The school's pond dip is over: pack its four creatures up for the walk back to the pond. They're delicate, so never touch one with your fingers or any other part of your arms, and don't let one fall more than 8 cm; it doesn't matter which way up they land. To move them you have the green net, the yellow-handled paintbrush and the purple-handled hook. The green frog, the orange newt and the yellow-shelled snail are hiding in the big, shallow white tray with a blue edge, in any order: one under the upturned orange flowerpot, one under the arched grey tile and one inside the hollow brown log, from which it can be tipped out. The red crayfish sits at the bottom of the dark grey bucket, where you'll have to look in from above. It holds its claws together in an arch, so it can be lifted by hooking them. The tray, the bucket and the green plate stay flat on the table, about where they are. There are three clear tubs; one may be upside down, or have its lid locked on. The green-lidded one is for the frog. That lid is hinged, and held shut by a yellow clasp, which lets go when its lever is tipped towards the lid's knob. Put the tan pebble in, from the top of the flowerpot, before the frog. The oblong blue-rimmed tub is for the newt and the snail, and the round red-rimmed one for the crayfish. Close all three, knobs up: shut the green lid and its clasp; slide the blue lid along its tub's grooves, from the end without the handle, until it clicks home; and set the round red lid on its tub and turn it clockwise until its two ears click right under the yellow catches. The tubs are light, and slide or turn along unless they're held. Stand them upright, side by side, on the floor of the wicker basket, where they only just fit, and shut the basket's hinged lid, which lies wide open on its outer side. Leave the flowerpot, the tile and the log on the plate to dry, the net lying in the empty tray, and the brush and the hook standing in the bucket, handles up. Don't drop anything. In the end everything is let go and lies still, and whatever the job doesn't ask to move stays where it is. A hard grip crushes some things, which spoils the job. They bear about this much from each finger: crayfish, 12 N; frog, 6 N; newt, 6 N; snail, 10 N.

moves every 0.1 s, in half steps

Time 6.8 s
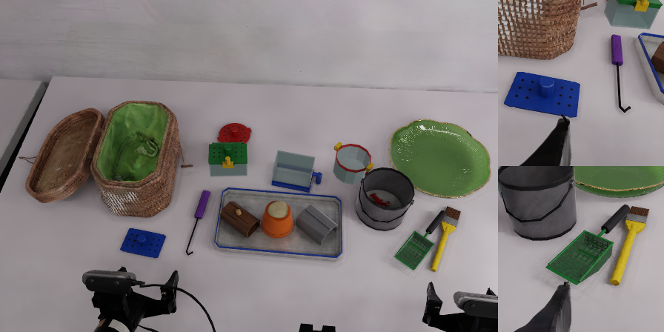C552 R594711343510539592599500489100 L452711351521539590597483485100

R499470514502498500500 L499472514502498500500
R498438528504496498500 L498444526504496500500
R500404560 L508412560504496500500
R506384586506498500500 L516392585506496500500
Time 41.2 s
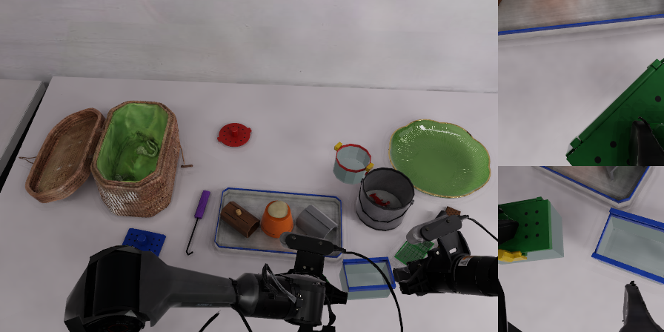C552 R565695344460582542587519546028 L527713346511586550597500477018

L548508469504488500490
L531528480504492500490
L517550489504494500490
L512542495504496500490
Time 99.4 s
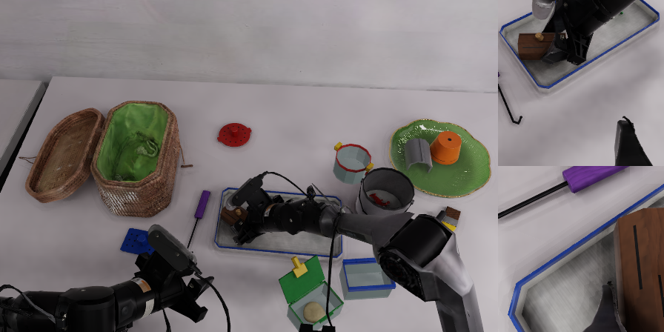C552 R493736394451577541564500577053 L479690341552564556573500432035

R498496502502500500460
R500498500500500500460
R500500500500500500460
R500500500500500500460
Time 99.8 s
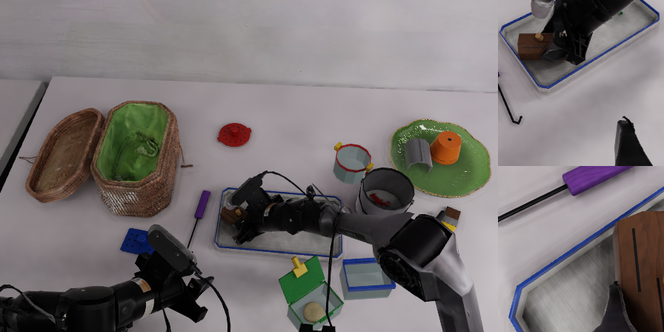C552 R493735395451577541565500576046 L479690341552564556573500432035

R500500500500498500460
hold
hold
hold
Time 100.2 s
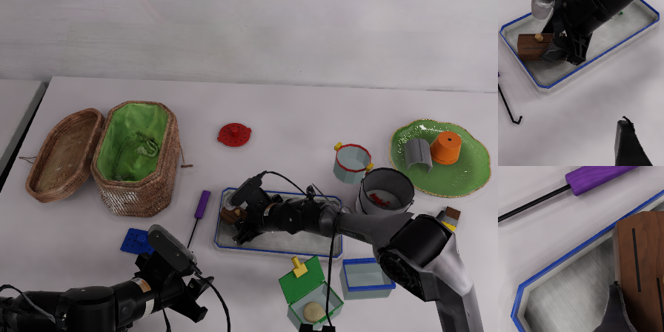C552 R493735394451577541564500577046 L479690341552564556573500432035

hold
hold
R504468498
R506436498
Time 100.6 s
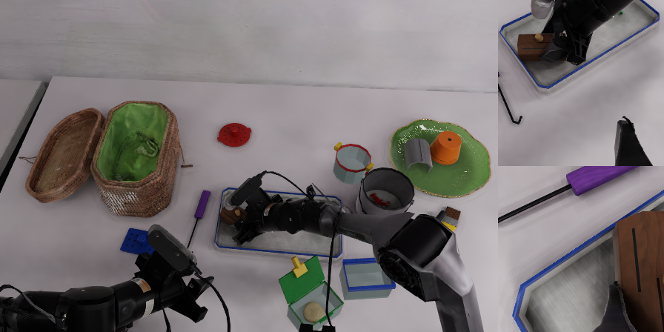C552 R493734394451577540564500577046 L479690341552564556573500432035

R531428490
R555430484502496500490
R569446483
R581466476500494498490
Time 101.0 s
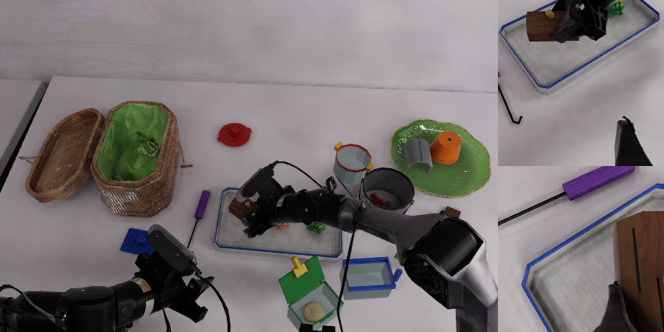C552 R500724392450577540562500578046 L479690341552564556573500432035

R584474470498492498490
R586474466498490498490
R560480476500494498490
R560482472500494500490
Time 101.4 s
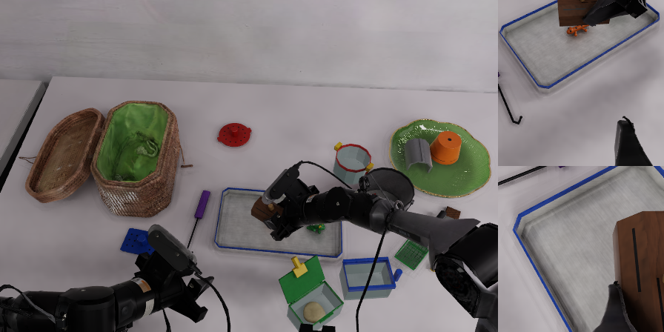C552 R511720388449577538559499581046 L479690341552564556573500432035

R568484467498494500490
R581484460498492498490
R558486470498494500490
R556490466498494500490
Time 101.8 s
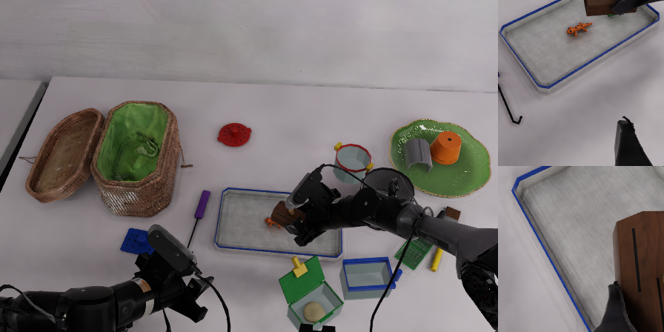C552 R522718384448578536556499583046 L479690341552564556573500432035

R563492460498494502490
R577492451498494502490
R556492462
R553494460500494502490
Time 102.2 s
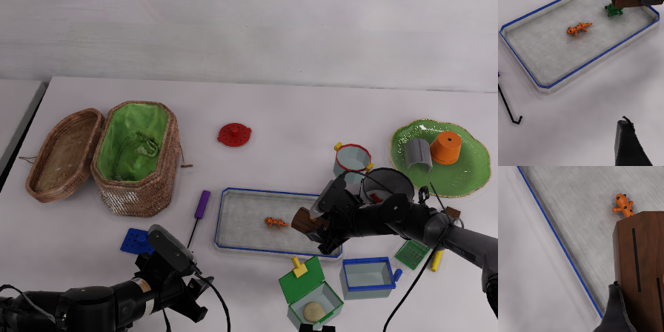C552 R532717379447577536555499584046 L479690341552564556573500432035

R559496454498492500490
R570498445498492500490
R551498456498494502490
R551498454498494502490
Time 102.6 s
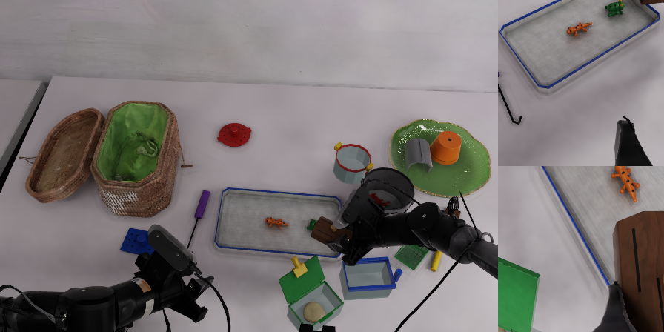C552 R542717373447577534552498585046 L479690341552564556573500432035

R557500450498494502490
R568500441496494502490
R547500453496494502490
R545500451496494502490
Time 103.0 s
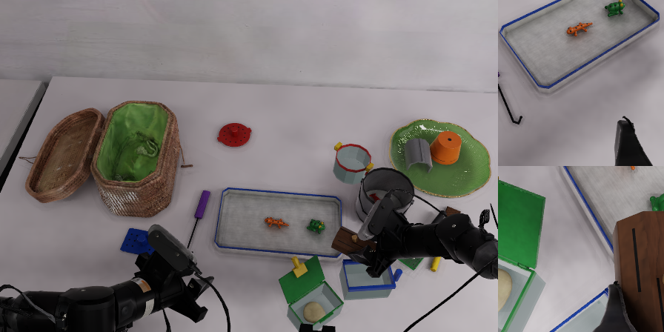C552 R552716367446577533551499586046 L479690341552564556573500432035

R554502446498492500490
R562504442498492500490
R547504449498490500490
R537504453496490500490
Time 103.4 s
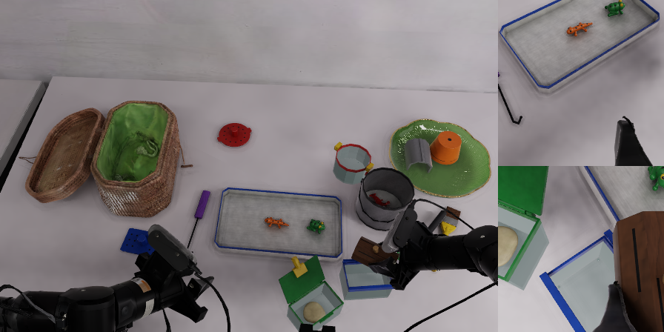C552 R561716361445577533550499587046 L479690341552564556573500432035

R533502458496492500490
R531504460496494500490
R525504462496494502490
R520504467496494502490
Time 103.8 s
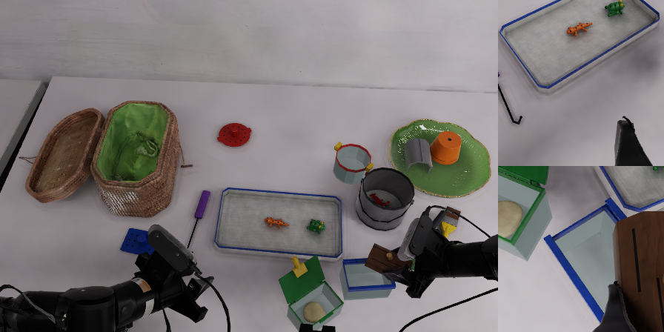C552 R567716357445577532549499587046 L479690341552564556573500432035

R514502469496494502490
R510502471498494502490
R508502473498494502490
R508502473496494502490
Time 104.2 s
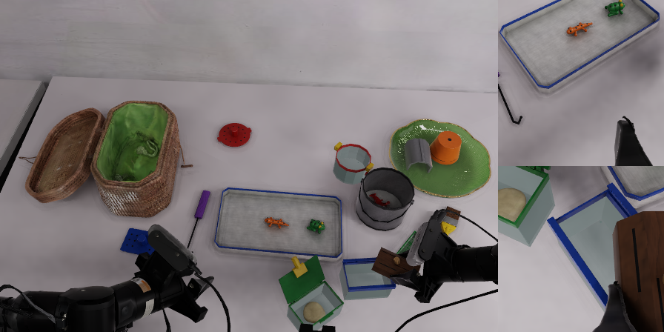C552 R570716355444577531547498588046 L479690341552564556573500432035

R508502473496496502490
R504502476
R499502480
R495502482
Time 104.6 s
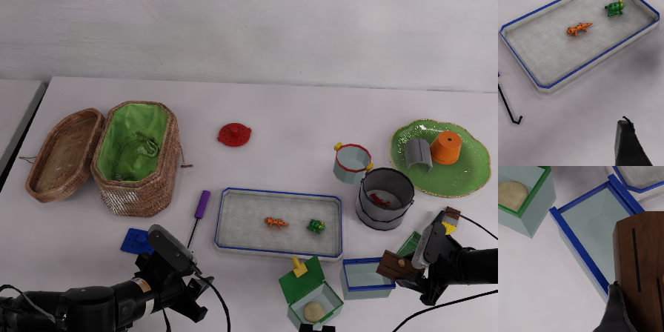C552 R572716354444577531547498588046 L479690341552564556573500432035

R493504484
R493504484
R493502484
R495502486
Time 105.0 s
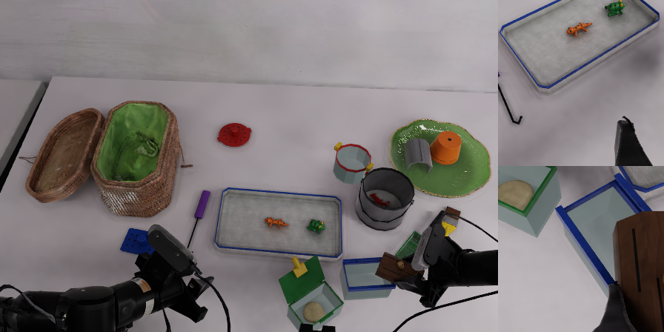C552 R571716353444577530546499589046 L479690341552564556573500432035

R497500492
R498500496
hold
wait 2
R500502506497486492490
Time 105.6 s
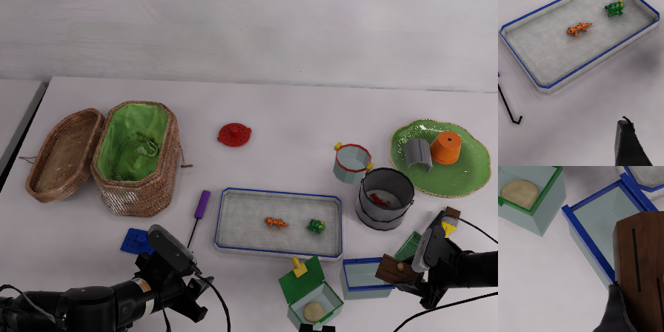C552 R571716352443577529545500589046 L479690341552564556573500432035

R503502510495472484490
R505502516493462480490
R505504518491460479490
R505506516491460479490
